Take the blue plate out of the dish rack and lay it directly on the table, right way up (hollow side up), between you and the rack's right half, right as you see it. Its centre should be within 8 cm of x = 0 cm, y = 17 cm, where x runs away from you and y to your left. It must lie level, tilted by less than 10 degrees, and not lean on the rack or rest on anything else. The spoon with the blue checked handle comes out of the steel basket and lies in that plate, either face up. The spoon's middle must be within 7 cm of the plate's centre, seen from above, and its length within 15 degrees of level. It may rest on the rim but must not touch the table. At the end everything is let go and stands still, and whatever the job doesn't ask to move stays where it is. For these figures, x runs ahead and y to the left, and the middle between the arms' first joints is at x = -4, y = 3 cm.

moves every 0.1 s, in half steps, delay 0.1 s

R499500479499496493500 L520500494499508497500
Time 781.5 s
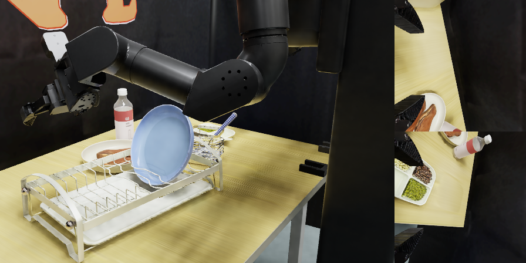C519 R527581612425560527535502594106e630527532 L408577492449557564577498564105e520539426

R498500462499490484500 L543500489501516494500
R493498432500482473500 L572500479498526490500
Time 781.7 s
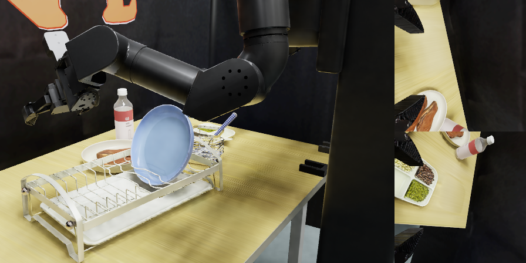C519 R527581610427563525533501594106e631527533 L411577492452558566580497560105e520539424

R493498412499478466500e518484560 L593500472497534488500e511466403
R489494399499476466500e502492574 L602500467497536488500e511458399
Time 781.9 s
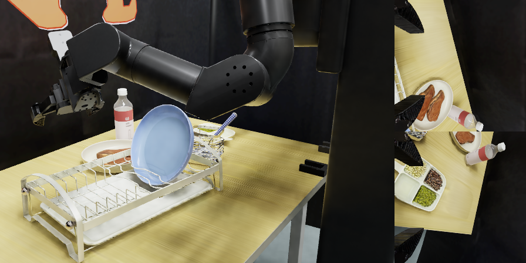C519 R527582603433572520528498596106e632526537 L420577491462559571586493551105e522537417

R486492400499476466500 L604502463495536487500
R485492402499476466500 L604502468498536486500
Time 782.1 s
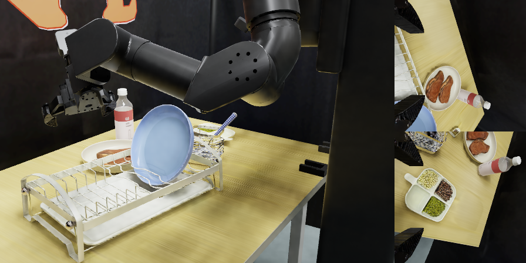C519 R527582593443580515520496598106e632525545 L430577488475562575591489539105e522533408

R483490405500472473500 L601500469497536488500
R482490445500482487500 L560502478497522492500
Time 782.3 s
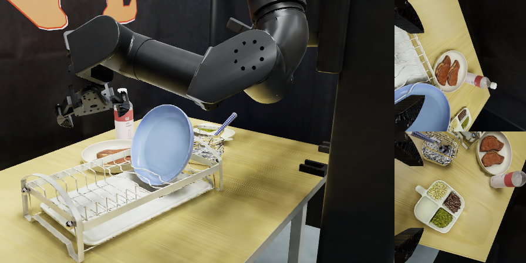C519 R527582583452587510511495599106e628527552 L441576485488563577595485527105e524529402

R489492481500494491500e480474592 L518502491499506497500
R497496461500492478500e445450656 L544500488500516496500
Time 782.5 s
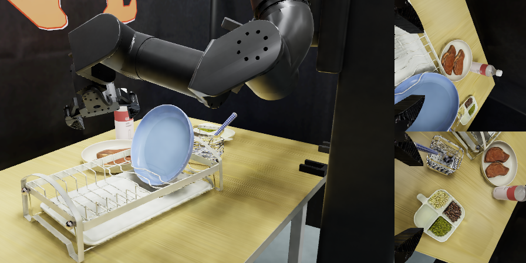C519 R525582577454589506505496600106e624527557 L446576483494564577596483521105e525527398

R501492438500484462500e394450680 L586500477499532488500
R502482408499478451500e351438695 L601500469498536486500
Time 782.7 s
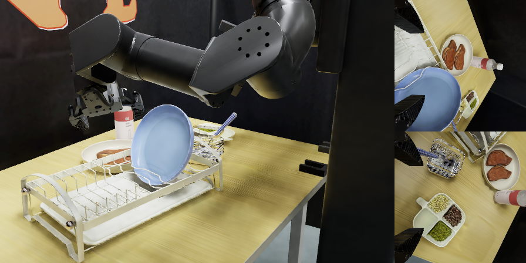C519 R524584574457590505504496600106e622526563 L452576482502563577597480513105e525525396

R509472384500472440500e311426700 L601500469498536486500
R519464387502470432500e289418685 L593500472497532488500
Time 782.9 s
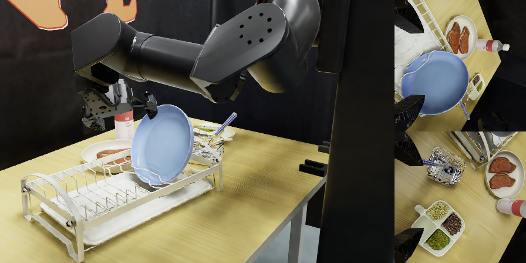C519 R520585567459591501498498600106e617525570 L462576479516563576597475500105e525521392

R540464402506472423500e275412665 L583500475498530490500
R557472441510478423500e296410637 L559500484499522493500
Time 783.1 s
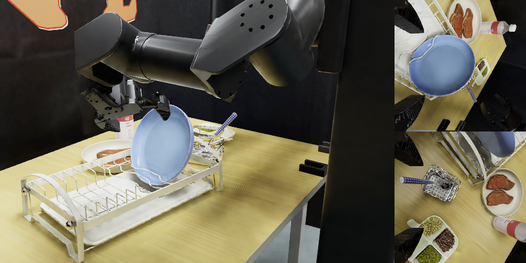C519 R516584555463593495490502600106e608523578 L471576477527563573595472490105e526518388

R566480478518482426500e322410612 L538502490498512495500
R562490519522488440500e370424582 L520500496499506497500
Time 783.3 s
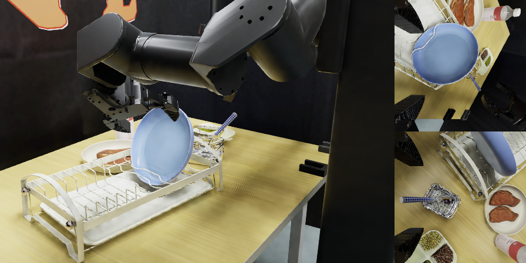C519 R517582545474596490484506599106e596520586 L476576475533563571594469484105e526516387

R545496540522494459500e419444552 L509500500
R518502533512498484500e469472523
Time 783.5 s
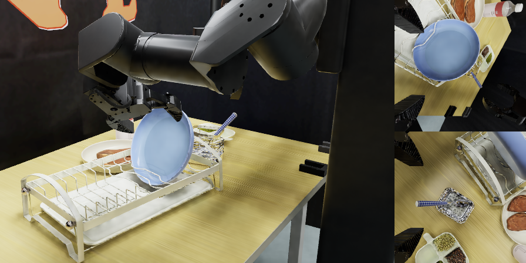C519 R523581546491600495482503598106e586515592 L477576475534562570593469482105e526516386

R504500511
hold
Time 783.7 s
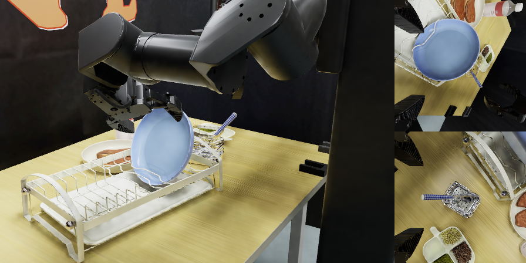C519 R524581549495600499481500598106e583512594 L477576475534562570593469482105e526516386

hold
hold
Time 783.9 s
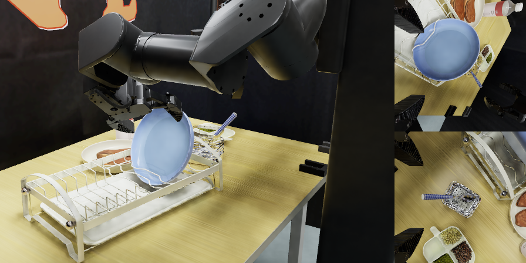C519 R524581549495600499481501598106e583512594 L477576475534562570593469482105e526516386

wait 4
R501518498499500502467 L523506518500496500473
R502536496501500503467 L545512535500494500473
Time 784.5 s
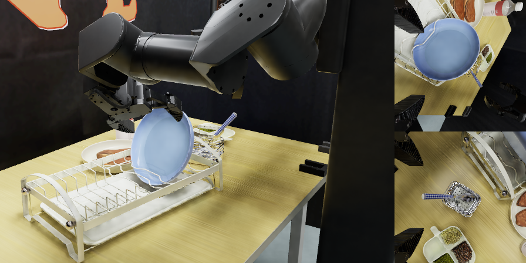C519 R524581549495600499481500598104e583512594 L478576475534563570593469483104e527516386

R504536495499502502471 L550510535501496498477
R502532492497500501468e501490507 L548510534501496498463
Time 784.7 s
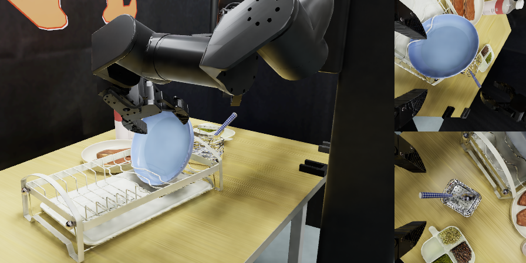C519 R524585549494600499481500598082e584513593 L483577479533563571594469484085e530516387

R499534497499500502479e496482513 L549514537501494498472
R500524504502500501486 L544512532501496498480
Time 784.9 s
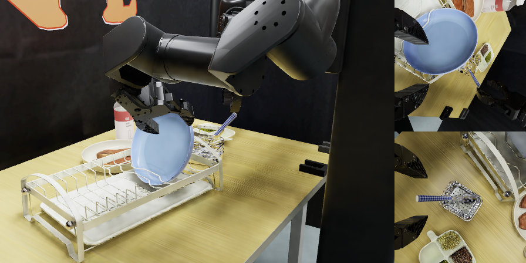C519 R524589548494600498482501598065e585513593 L487578483531563571594469486066e532517388

R501520498502500501485 L531514528501498498480
R498522499502500501489 L523516526500498500485
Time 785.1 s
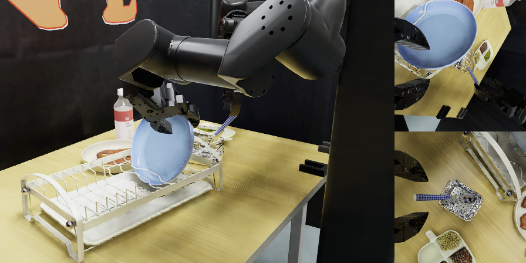C519 R524591549493600499482500598055e584512594 L491580486531562572594469487052e535517389

R501522494498500499492e494496504 L519514525500498500490
R499516497e492490507 L511508519
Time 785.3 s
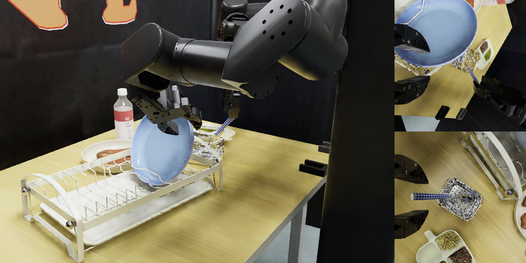C519 R524593548493600498482500598048e584513594 L493582488531562572594468487042e536518389

R497512505502500501489 L506508516502498501489
R496512503502500501489 L502510514500498500489
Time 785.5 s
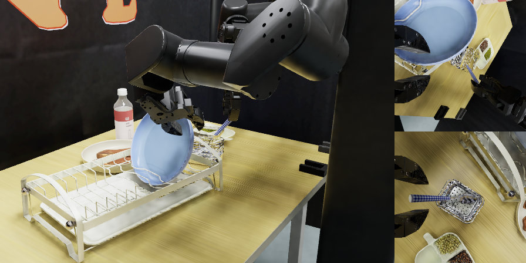C519 R524595548494600498482501598045e584512594 L495582490530562572594469487040e536518390

R500512500500500500492 L505512513500500500492
R502512496 L501510512
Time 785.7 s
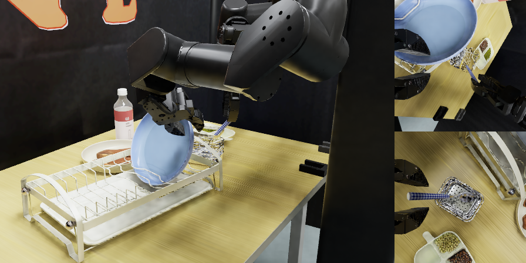C519 R524596549493600499482500598038e583512594 L495583491530562572594468488032e536519391

R501512498 L501510512
R499512497 L500510513
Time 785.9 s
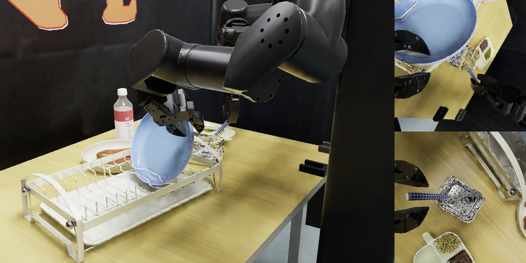C519 R524597549493600498482500598037e584512594 L496584492531562572594469487031e536519391

R499510497 L501508512
R500506496500500500464 L500504504500498500469
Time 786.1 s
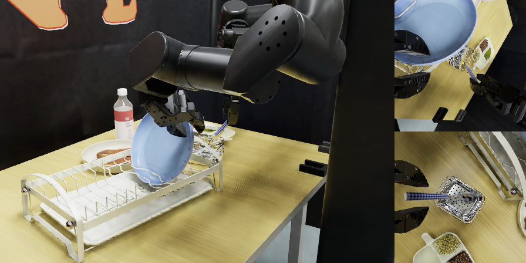C519 R524598549493600498482500598037e584513594 L496585493530562572594469487031e536520392

R499502497500500500464 L497502501500498500469
R499502497500500500474e496494505 L497502501500498500479
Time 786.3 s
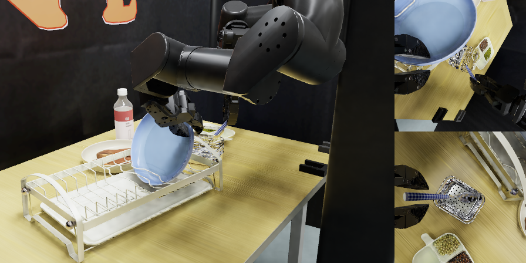C519 R524598549493600498482500598020e583513594 L496585494530562572594469487014e536520392

R501502498500500500487 L497500501500500500494
R502500501500500500487 L497500501500500500494
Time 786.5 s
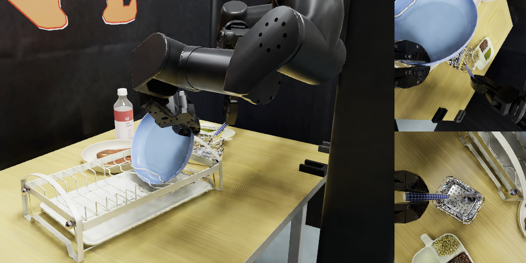C519 R524598548494600498482501598014e583513594 L496585494530562572594469488006e536520392

R498498499500500500487 L498500499500500500494
hold
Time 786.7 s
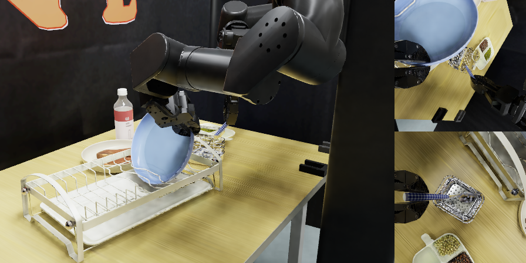C519 R524598549494600498482500598014e583512594 L496585494530562572594468488006e536520392

hold
hold
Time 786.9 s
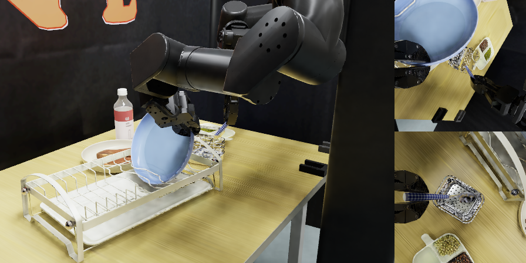C519 R524598549494600498482500598014e583512594 L496585494530562572594468488006e536520392

hold
R506490501 L492492494508500493494
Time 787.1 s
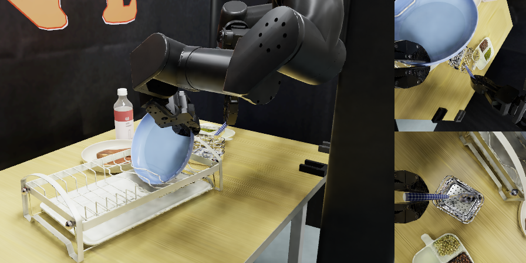C519 R524598549494600498482500598014e583512594 L496586494530562572594468488006e536520392

R514482502 L485486486516500485494
R517474506 L480484482518498482494
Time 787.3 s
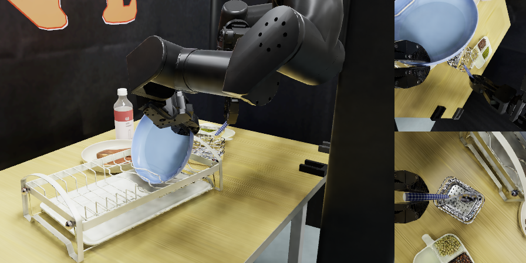C519 R525597548494600498482501598014e583512595 L496584493533558575593466486006e535521392

R515468505 L478484481520498481494
R515460505 L480484482520498481494
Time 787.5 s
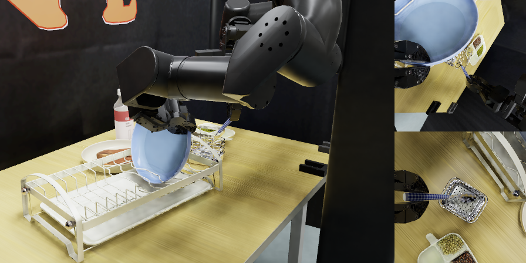C519 R527595549494600498482501598014e585510596 L494582491537550579590460483006e535521393

R515454505 L480484482520498481494
R514448507 L486482489519500483494
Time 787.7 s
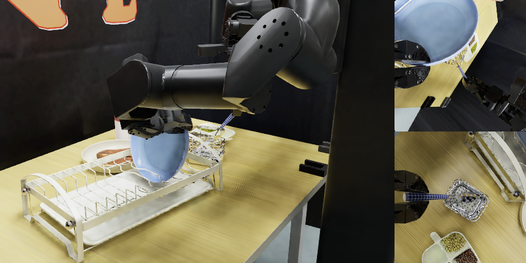C519 R529590549494600498482501598014e587508597 L492581489540541582587455480006e534522394

R514446507 L488482492517500484494
R514446507 L495476497512498488494
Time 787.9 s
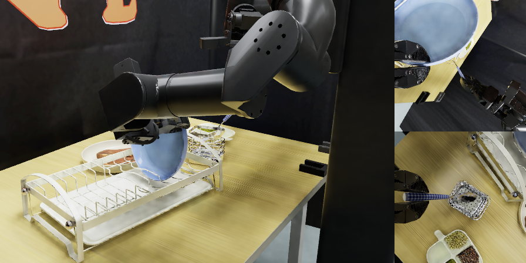C519 R530585549494600498482501598014e588506599 L491579488542533584584451477006e533523395

R514446507e508454526 L496472500508498493494
R514446507e507450528 L501450503
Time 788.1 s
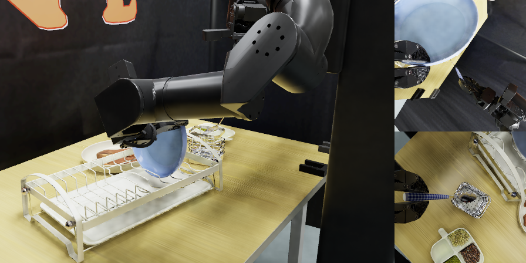C519 R532580549494600498482501598014e589503601 L490576488543528586583449476006e532524395

R515444510 L507434503499500502494
R508466506 L505454503
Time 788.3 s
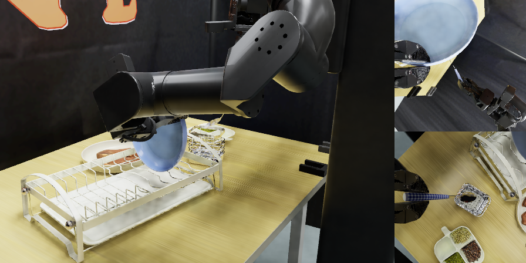C519 R534574550494600498482501598014e590498603 L490571488542527586582448476006e533523394

R500490504 L504484500
hold
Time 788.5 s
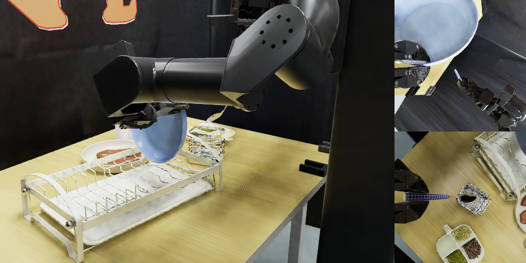C519 R534571550494600498482501598014e591496604 L490567488542528586583450476006e534522393

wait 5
R504504495498496504490 L503498493498506508494
R510508494497494507490 L510496485497512516494
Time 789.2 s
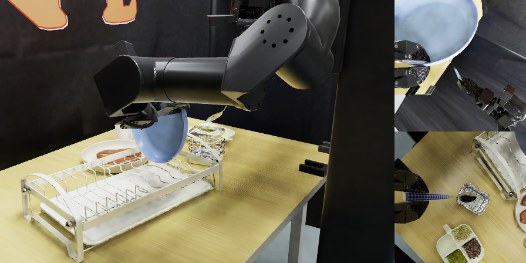C519 R534572551493600498481501598014e591496604 L491567488543529586583450475006e534521392

R520514485494488508490 L518496471496520527494
R527518482492484512490 L524498463497526534494
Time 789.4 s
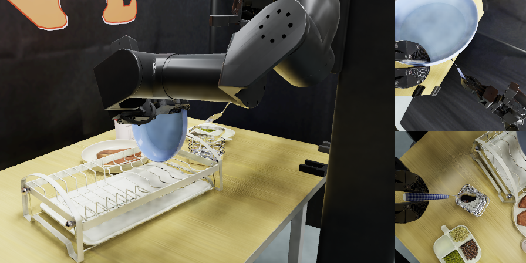C519 R535573550490599496478501598014e594496604 L492567486545533583585456472006e533519391

R529520481490484511490 L530504457496528536494
R529520481490484511490 L532510456496528536494
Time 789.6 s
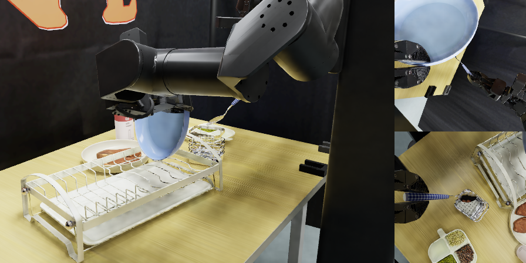C519 R537575548486599493472503596014e598495604 L494567482548540578587467464006e533516388

R527520480491484514490 L538516454496526536494
R533518478490484511490 L540520453496526536494
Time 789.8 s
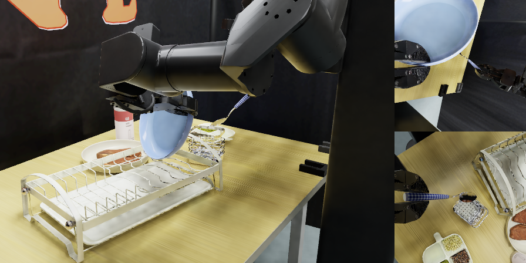C519 R539577547481598489466504594014e604494603 L497568478549548573587479455006e535513385

R534518476490484511490 L544526450496526536494
R531520477490486511490 L547532449496528536494
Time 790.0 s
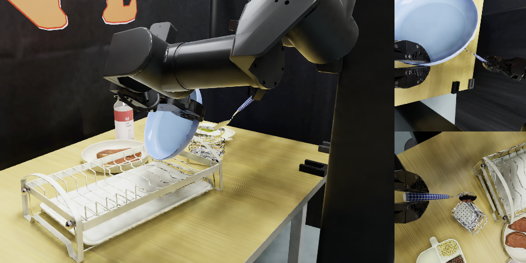C519 R541579545477596485461505592014e610491603 L501570473549556567584490447006e537509382

R536520475489484510490 L549534448494526535494
R536520475489484510490 L548534450494526535494
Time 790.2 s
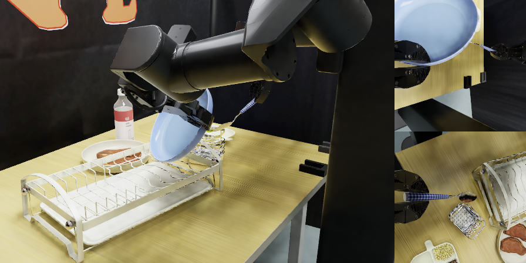C519 R543581544473594480455506589014e615487602 L506574468547563561579501439006e540505380

R539522474491484509490 L548532450496526536494
R539524474489484508490 L547532449496526536494
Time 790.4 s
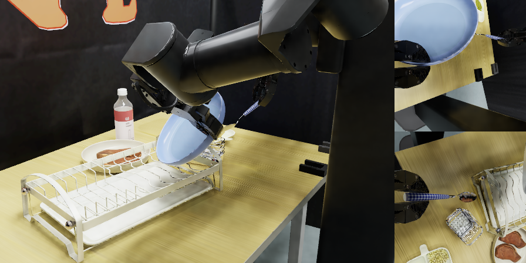C519 R545583542469592476449506586014e620483601 L510577463544571556572510431006e544501379

R540522473489486510490 L547532447496526536494
R538526481491486509490 L549532448497526534494
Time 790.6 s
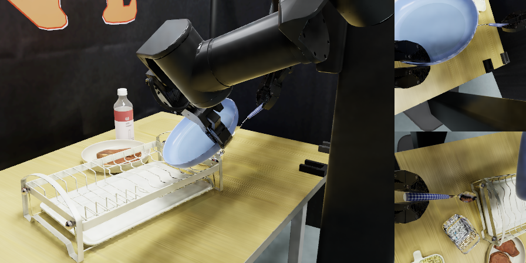C519 R547584539466589471444506582014e623480600 L514581458538577551563519424006e548497379

R542528478489484508490 L549532448495526533494
R537526482491486509490 L547530449494526535494
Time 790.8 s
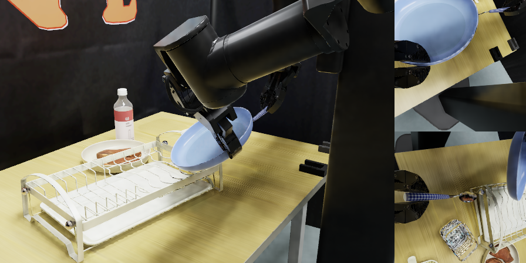C519 R550586537464587466439506579014e625478599 L519584452533582546552525418006e553493379

R539526483491486509490 L546532451496526536494
R535526482491486509490 L546534451497524534494
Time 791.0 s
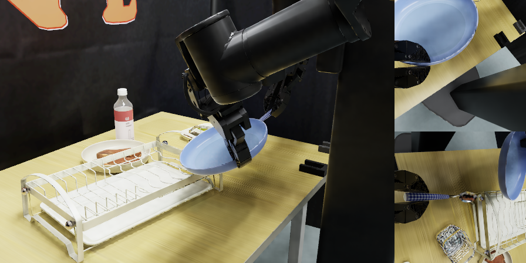C519 R553588535462584461434505575014e627476599 L524588447525587542540530413006e560490382

R536528484491486509490 L532556460497524534494e539466516
R535526483491484509490 L519576469497526534494e513478502
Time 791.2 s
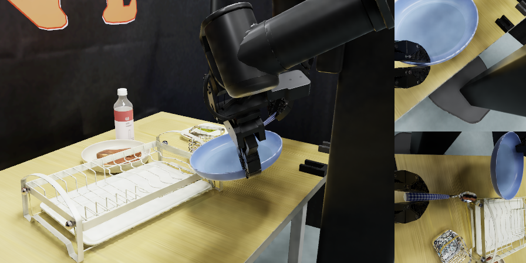C519 R555590533461581456430504571014e628476598 L527592442517591539527534410006e566487385

R534526485491484509490 L511598486498526528494
R530526483490486511490 L506614496500522522494
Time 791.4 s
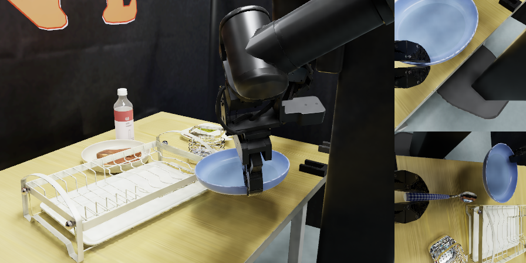C519 R558592532460578451425503566014e628477598 L528601439509593536513535407006e567486385

R529526485491486509490 L499602506502514514494e460548490
R527522486492488507490 L503582508502506505494e454542485
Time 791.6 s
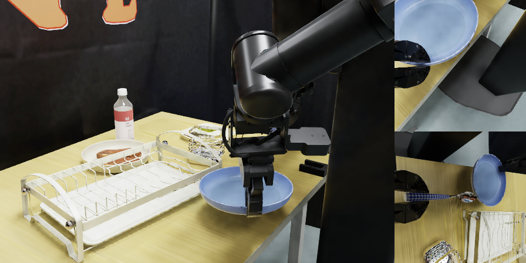C519 R560594530459574447422502562014e628479598 L528612438504593536504535407006e566490385

R518516491495492506490 L505554504
R514512494496496503490 L505534504
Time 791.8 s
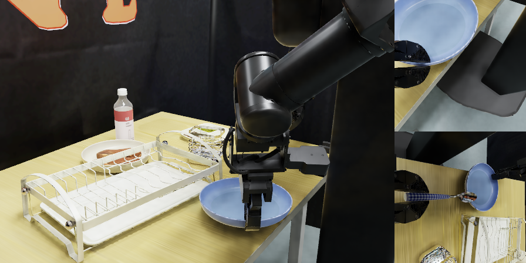C519 R562596529459572443419501559014e628480597 L528620438503593536502536407006e562493384

R509506495 L500516504
R506504496 L499506502e489502495
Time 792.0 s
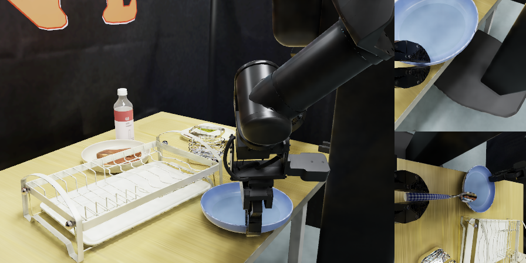C519 R563597528459571442418500558014e628481597 L528622439503593536502536407006e561495384

R504502497 Le492498494
R504502497
